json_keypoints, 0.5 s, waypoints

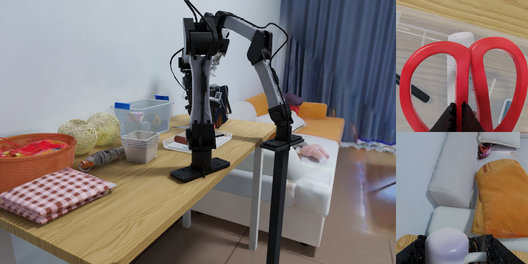R 461 -323 358, 47 -68 -56, -86 -49 -13, 44. L 187 60 89, -23 -12 -97, -54 84 3, 7. Camera -598 780 349, 72 -64 -26, -67 -75 0
{"right": {"points": [405.0, -240.5, 425.0, 489.2, -306.8, 362.2, 433.8, -338.2, 354.0]}, "left": {"points": [214.0, 74.3, 204.5, 179.3, 71.7, 88.9, 193.8, 49.2, 88.2]}}

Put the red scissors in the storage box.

{"right": {"points": [425.3, -236.8, 414.0, 485.2, -325.5, 358.8, 467.4, -334.7, 358.0]}, "left": {"points": [207.3, 80.7, 223.4, 173.0, 72.6, 108.3, 184.0, 55.8, 108.0]}}
